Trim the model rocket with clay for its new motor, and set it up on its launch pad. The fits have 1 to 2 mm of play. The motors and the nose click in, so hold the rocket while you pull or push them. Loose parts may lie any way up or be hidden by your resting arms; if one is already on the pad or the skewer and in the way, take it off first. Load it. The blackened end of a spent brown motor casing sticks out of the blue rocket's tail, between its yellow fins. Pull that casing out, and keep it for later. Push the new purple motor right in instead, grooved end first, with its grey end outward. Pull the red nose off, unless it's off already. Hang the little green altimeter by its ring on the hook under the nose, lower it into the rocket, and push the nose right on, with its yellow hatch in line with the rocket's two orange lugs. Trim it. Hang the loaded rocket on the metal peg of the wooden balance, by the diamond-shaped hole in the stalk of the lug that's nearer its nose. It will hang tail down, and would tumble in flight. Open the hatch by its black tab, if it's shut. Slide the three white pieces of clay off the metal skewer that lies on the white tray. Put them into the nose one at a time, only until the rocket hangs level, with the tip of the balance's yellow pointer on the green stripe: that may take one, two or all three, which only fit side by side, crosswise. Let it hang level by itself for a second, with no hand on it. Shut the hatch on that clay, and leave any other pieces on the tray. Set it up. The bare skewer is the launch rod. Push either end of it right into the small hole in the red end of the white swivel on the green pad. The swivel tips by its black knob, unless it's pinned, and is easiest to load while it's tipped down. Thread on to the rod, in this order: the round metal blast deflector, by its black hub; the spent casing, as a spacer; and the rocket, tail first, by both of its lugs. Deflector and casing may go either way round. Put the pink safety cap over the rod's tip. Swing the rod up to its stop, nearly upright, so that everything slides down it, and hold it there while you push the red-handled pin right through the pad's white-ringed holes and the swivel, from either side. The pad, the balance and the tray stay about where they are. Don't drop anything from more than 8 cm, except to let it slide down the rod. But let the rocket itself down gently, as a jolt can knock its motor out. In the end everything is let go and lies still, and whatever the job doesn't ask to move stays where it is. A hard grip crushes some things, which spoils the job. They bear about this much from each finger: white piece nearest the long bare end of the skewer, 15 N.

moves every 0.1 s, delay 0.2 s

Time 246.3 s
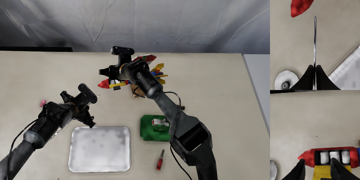C561 R491680366464580548593530519032 L467689331514585551565531431002

L536514497512517515500
L537514497512517515500
L537514497512517515500
L538514496512517515500
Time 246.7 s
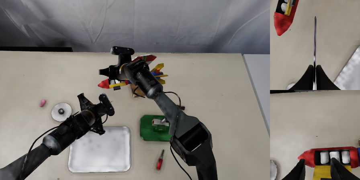C561 R491680366464580548593530519032 L478693330509580559544550425002

L538514495511517515500
L537515495511517516500
L535514495511516516500
L536512496512516516500
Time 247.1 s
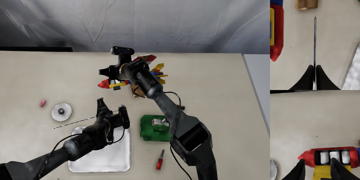C561 R491680366464580548593530519032 L490699328508575566518564426002

L536510496512516516500
L535509496511515515500
L525506498508511510500
L522504499507508507500
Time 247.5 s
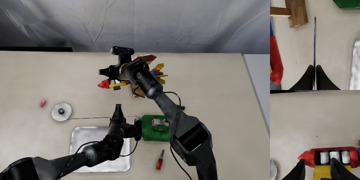C561 R491680366464580548593530519032 L501703327507568573492573432002

L520503499506506506500
L520503499505505505500
L516502499504504504500
L514501499503503503500
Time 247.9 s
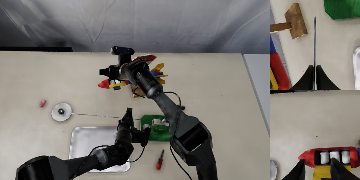C561 R491680366464580548593530519032 L507706326508565575481575437002

L512500499503502502500
L512500500502502501500
L512500500
L512501500
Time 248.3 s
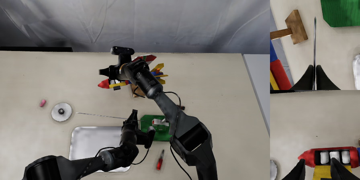C561 R491680366464580548593530519032 L510706326509564576478576439002

L512501499
L508500499
L505499499
L503499500
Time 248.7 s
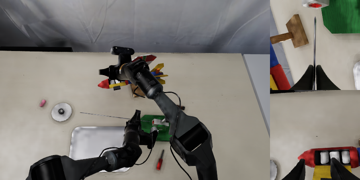C561 R491680366464580548593530519032 L513707326509564576478576439002

L503500500
L503500500
L503500499
L502499499
hold
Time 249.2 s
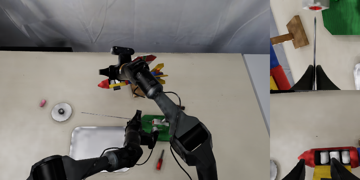C561 R491680366464580548593530519032 L514707326509563577477576440002

hold
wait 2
L503501500
L506502499
L508502499
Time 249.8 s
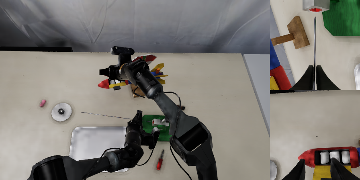C561 R491680366464580548593530519032 L514707326509563577477577440002

L509502498
L508502499
L508502499
L509503499
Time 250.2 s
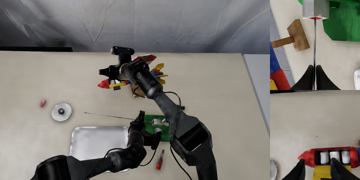C561 R491680366464580548593530519032 L517707326509563577477577440002

L508503500
L505502500
L502501500
hold
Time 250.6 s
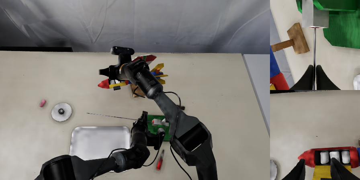C561 R491680366464580548593530519032 L520708326509563577477577440002

hold
L505502500
L510503500
L509503500
L508503499
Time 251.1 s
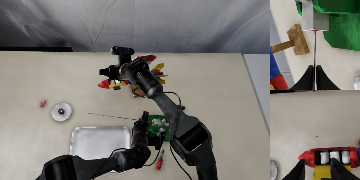C561 R491680366464580548593530519032 L521709326509563577477577440002

L507503500500500499500
L508503500
L506503499
L506503499
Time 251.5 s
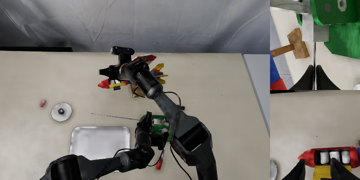C561 R491680366464580548593530519032 L524710326510563577477577440002

L506503500
L506502500
L503502500
L502501500
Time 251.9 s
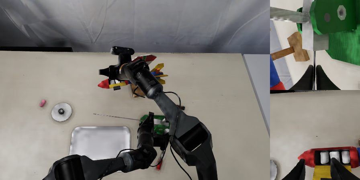C561 R491680366464580548593530519032 L526710326509563577478577440002

L502502500
L502502500
L502501500
L502501500
L502502500
L502501500
L502501500
L502501500
L502501500
L502501500
hold
R513493500499505506526 L501501500500500500520
R527487499498510512526 L501501500500500500520
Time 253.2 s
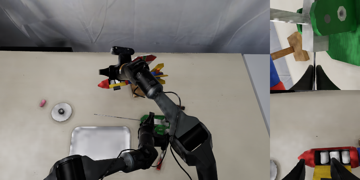C561 R491680366464580548593530519032 L526710326509563577478577440002

R525487502499510511513 L500500500500500500512
R529484504500512513500 L495488489
R532484502499514514500 L493478479
R525488501499511511500 L492480480
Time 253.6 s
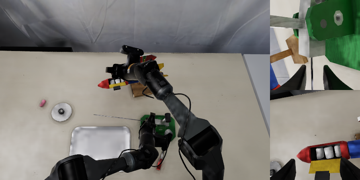C561 R498676364461578549591540509057 L527712325510563577477576440020

R526488501500511511500 L482477482500496497480
R528488499500512512500 L472475483499493495480
R526490499500512511500 L471477486498492495494
R527490500501512511500 L467476489498490492500
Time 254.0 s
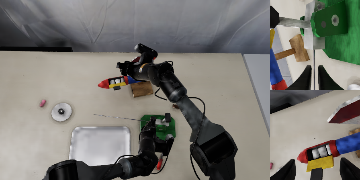C561 R508672363458574552586551496057 L525704318512563577481577439000

R527492499501512511500 L464476490497489491500
R529492498501513511500 L459474490497488489500
R520494500501509508500 L469481493498491493500
R519496501501510507500 L468482493498490492500
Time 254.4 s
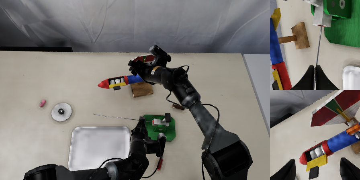C561 R516669361457570557578561485057 L516696315512564576495577436000

R521499501501511508500 L464480493497489491500
R525501500500513509500 L459478492497488489500
R526505503500516511500 L457476493496486487500
R526509504500519512500 L456476495496484485500
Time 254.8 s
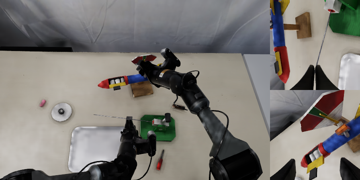C561 R523669360458566561570567476057 L508689312512564575509575434000

R518508505501515509500 L466484498497487489500
R515514509501516509500 L469488501496487489500
R512519512501518510500 L470490504495486487500
R505529515502519512500 L473492508494484484500
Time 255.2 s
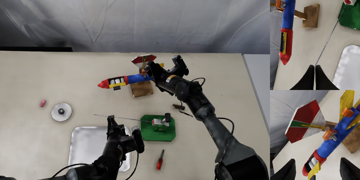C561 R529672360462563568557574464057 L498683310513565575529570435000

R498536517502519513500 L478496511494483482500
R495530513502512509500 L486499508496488487500
R488530510502509510500 L492503509496490488500
R481530508503508512500 L495505512496490487500
